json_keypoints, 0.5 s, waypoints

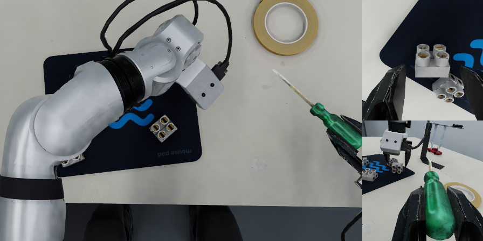R 214 -253 124, 70 72 -3, 71 -69 16, 23. L 324 1 41, 6 8 -99, -74 67 1, 56. Camera 143 4 728, 14 -4 -99, -1 -100 4
{"right": {"points": [130.7, -339.1, 127.2, 199.2, -238.5, 120.5, 229.7, -267.9, 127.2]}, "left": {"points": [317.0, -9.0, 160.7, 296.2, 26.4, 41.8, 352.3, -24.1, 40.8]}}

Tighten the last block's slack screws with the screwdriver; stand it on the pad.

{"right": {"points": [130.8, -339.2, 127.3, 207.3, -246.4, 122.3, 221.5, -260.1, 125.4]}, "left": {"points": [317.4, -7.7, 142.5, 296.5, 28.2, 23.8, 352.5, -22.7, 22.6]}}
